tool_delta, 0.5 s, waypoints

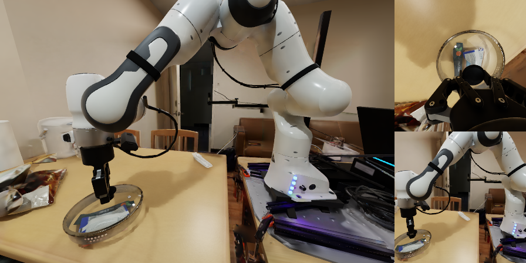R -282 288 349, 1 100 -2, 51 -2 -86, 56. Camera 388, 0 23 97, 100 -1 0

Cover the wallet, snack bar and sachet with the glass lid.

R490491498503500503479
